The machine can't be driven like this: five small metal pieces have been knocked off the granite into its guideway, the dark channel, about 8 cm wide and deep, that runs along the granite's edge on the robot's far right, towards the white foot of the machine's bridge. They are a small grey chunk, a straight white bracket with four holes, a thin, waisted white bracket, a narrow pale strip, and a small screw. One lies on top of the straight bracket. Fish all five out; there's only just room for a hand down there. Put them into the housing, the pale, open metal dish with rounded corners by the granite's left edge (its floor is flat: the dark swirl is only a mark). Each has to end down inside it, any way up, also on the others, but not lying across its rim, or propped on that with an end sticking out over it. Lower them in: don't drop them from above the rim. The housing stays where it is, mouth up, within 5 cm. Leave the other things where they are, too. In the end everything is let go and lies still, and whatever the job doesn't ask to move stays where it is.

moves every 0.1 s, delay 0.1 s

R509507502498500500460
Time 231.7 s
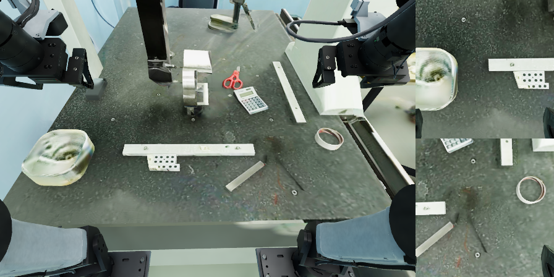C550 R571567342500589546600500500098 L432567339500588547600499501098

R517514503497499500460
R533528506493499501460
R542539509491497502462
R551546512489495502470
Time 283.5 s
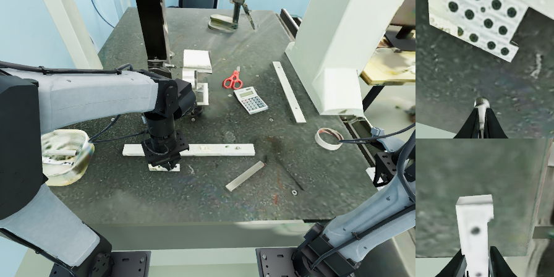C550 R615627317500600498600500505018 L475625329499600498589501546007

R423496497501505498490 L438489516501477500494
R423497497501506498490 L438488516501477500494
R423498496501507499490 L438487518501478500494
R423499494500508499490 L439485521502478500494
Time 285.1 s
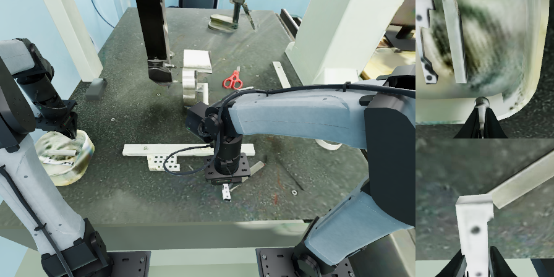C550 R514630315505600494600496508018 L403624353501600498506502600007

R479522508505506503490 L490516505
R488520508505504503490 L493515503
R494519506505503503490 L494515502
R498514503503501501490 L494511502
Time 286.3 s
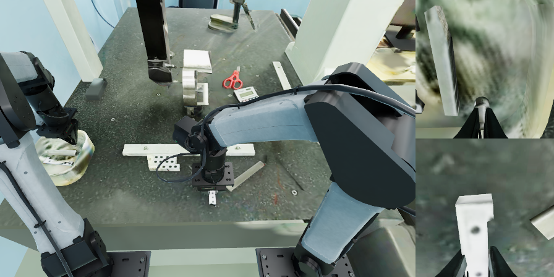C550 R508640316502600497600498502018 L400631354501600499503501600007

R500498502
R501498502
R500498501
hold
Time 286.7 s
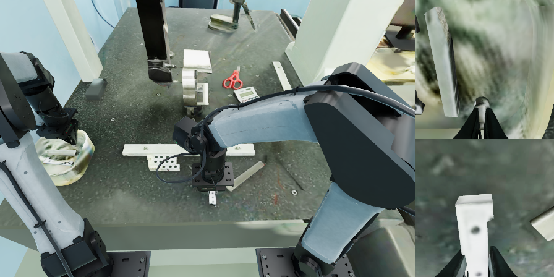C550 R508640317503600498600498502018 L400632354501600499503501600007

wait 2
R500501500 L501502500
R500503500 L501504500
R500504500 L500505500
R500505500 L500505501
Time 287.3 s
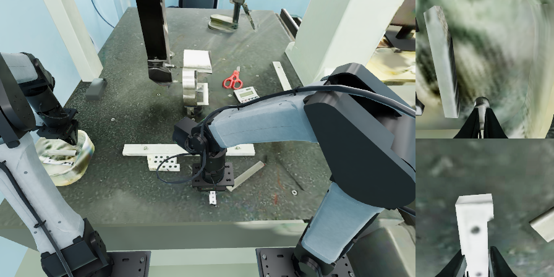C550 R508640317503600498600497502018 L400632354501600499504501600007

R499504501 L500504501
R499504500 L500502501
R500503500
R500503500
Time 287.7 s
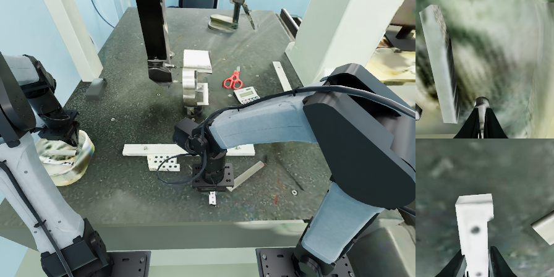C550 R508641317502600499600498502018 L400634354501600499504501600007

R501503500499500499514 L500500501500500500514
R501503500499500499511 L500500501500500500508
R501503499499500499509 L500500501500500500506
R500503499
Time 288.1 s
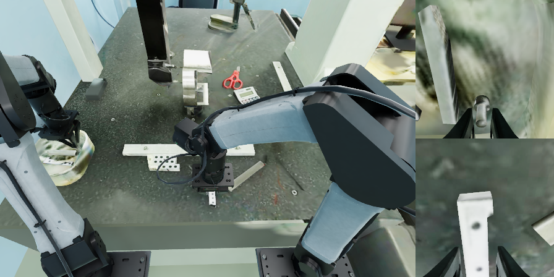C550 R508641317502600499600498502029 L400634354501600499504501600016

R500503500
R501503500
hold
R499488500 L500490501
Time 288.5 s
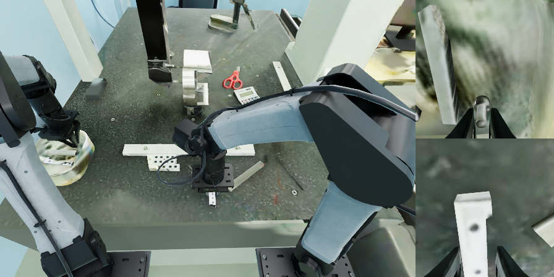C550 R508642317503600498600497502029 L400634354501600499504501600015

R499476500 L500480501
R511462502501501501517 L503468500
R523452504501502501517 L507459498
R547456505501513501510 L523460490500506500520
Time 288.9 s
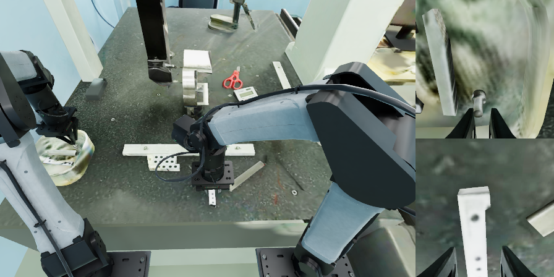C550 R509637317503600498600497502040 L400630354501600499504501600015

R566465508500524500500 L537460484500513500520
R580480506499528499500 L555468479501521500511
R586491501497528498500 L565478476500527500500
R585496500498527499500 L568490473500529500500
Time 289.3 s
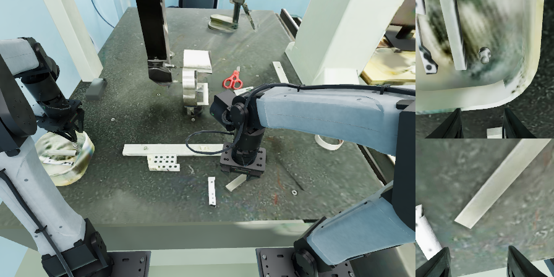C550 R528627322500600500597499475045 L410622351501600499516501599034

R583497503499524500500 L566495475501529500500
R581497504500523500500 L564497477502528501500
R579497505500521500500 L563496482504528501500
R578497505500520500500 L562497483505527500500
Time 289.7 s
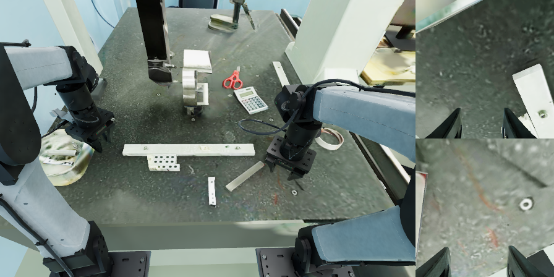C550 R557627324500600498581499442045 L433622342501600495546504589034

R578497507500520501500 L562498482505527500500
R578496512501520500500 L562498481504526500500
R579495515502520500500 L562498482504526500500
R579495516503521500500 L562499482504525499500
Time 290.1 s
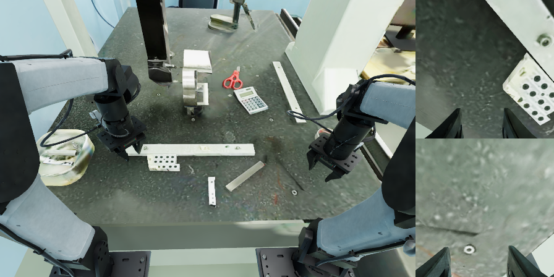C550 R583627325499600496560497420045 L454623335500600495572503570034

R581495516503522499500 L561500480504524499500
R581495515503523499500 L562499480504524499500
R580495514503524499500 L562499480504523499500
R579498512502527500500 L562501481503524498500
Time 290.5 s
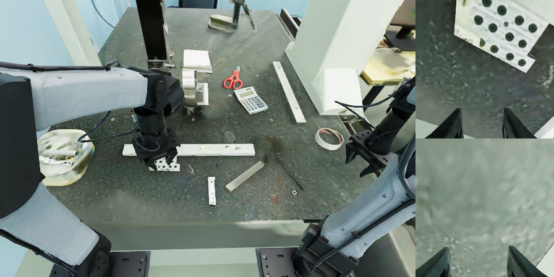C550 R611627329499600498536498407045 L475625328499600496590503543034

R577501510502530501500 L562503482502524499500
R564509507501528502500 L558505487502525498500
R552515505501525502500 L553506489503525498500
R533526503500516503500 L544509492503518497500
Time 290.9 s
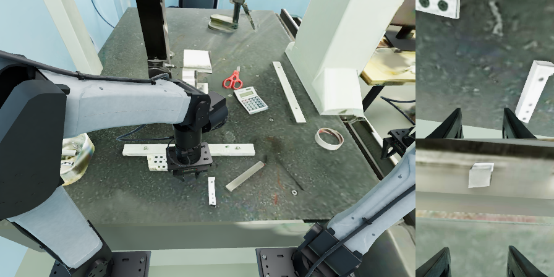C550 R637629333501600500508500400045 L493628320497600496599503516034

R523535503500509503500 L540513493503512498500
R512537502501504502500 L530516497503506498500
R509535503502502500500 L523518499503502497500
R507520503503502499500 L514510502503499497500
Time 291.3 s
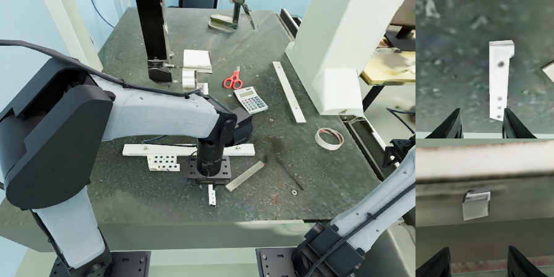C550 R643641333497600497499497400045 L504633317497600497600503501034

R505511502503502499500 L508504502503499497500
R504504502503502499500 L504501500
R502503500 L502501499
R501502499 L501500498
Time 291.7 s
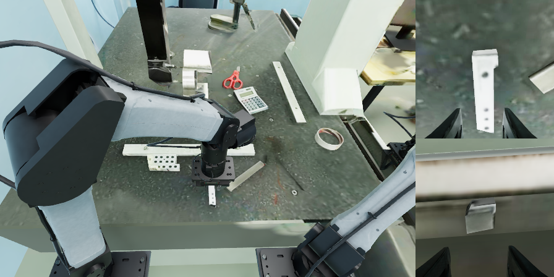C550 R644644334499600499498499400045 L506635318499600499600501501034

L500500497
L500500497
L500499498
L501497500
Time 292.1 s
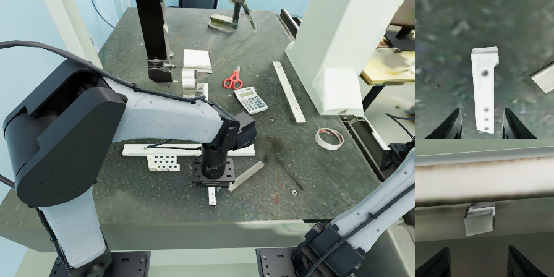C550 R645645333499600500497500400045 L506636317499600498600501501034

L501497501
L500497501
L500497501
L500497501
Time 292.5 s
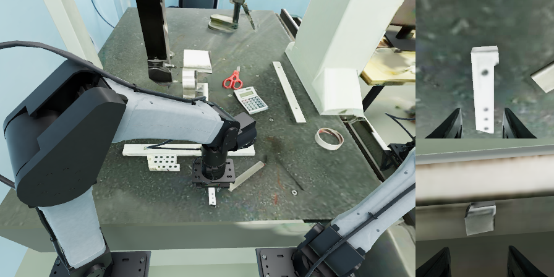C550 R645645334498600500497500400045 L506636317499600498600501502034

R499507499 L500501503
R498514498500499500500 L500505504
R499520498 L499508504
R501521500 L499510504
R503521502 L498512503
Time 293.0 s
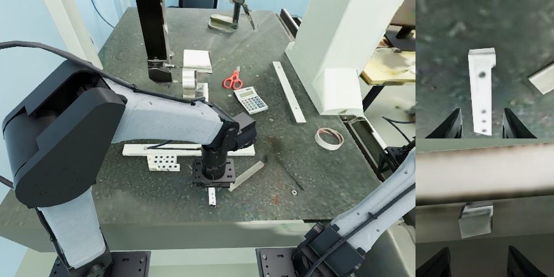C550 R644648333498600500497500400045 L507636317500600499600500502034

R502522501 L498512503
R502517501 L497512502
R502514501 L498511502
R502513500 L497512502
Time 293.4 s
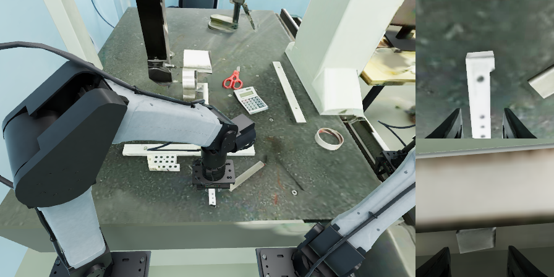C550 R644653333498600500497500400045 L507638318502600500600498502034

R501513500 L497512501498501503500
R499514499 L496513501498501503500
R499514499 L496514500498501503500
R500513500 L496513501498500503500
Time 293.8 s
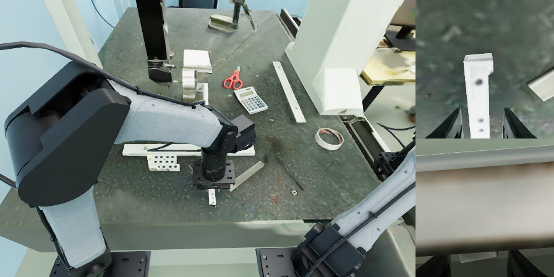C550 R644655333499600501497501400045 L508638318502600500600498502034

R502511501 L496512500498500503500
R501509500 L496511501498500503500
R502506501 L496510501498501503500
R502504501 L496510501498501503500
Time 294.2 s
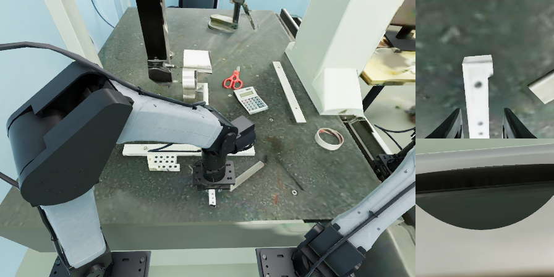C550 R644657333498600500497500400045 L508639318502600500600498502034

R502503501 L496510500498501503500
R502503501 L497508500
R502504501 L498504501
R502503501
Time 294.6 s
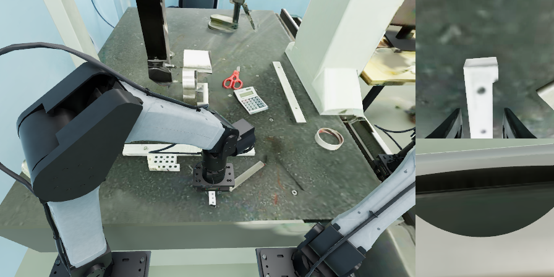C550 R644658333498600500497500400045 L507641317499600499600501501034

R502501501
R503499502
R503498502
R502498501
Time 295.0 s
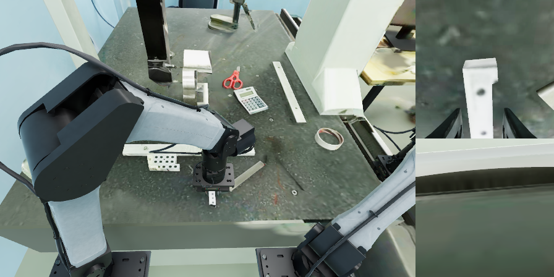C550 R644659333498600500497500400045 L507642318499600499600501500034

hold
hold
hold
R500500500500499500481 L500500500500499500479
R500500500500499500481 L500500500500499500479
